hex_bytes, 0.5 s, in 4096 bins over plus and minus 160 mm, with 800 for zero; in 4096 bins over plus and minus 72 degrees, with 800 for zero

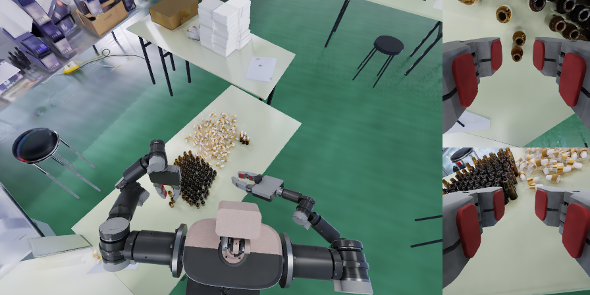R 102 1206 524, -75 46 48, 65 35 68, 45. L -261 1207 410, -3 98 -18, 99 1 -14, 46. Camera 1300, 1 86 51, 100 -1 0

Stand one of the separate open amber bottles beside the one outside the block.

53A3AB83E83E8F96109018008008007FF7FF7FC8F3
